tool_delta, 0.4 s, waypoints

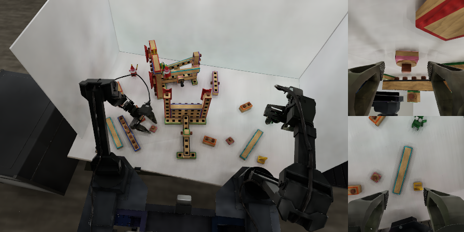R 417 743 389, 7 98 18, 92 1 -40, 54. L -108 973 494, 62 71 -32, 42 4 91, 61. Camera 996, 1 87 50, 100 -1 0

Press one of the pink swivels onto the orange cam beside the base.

R500500500500500500501 L498496513501499500500
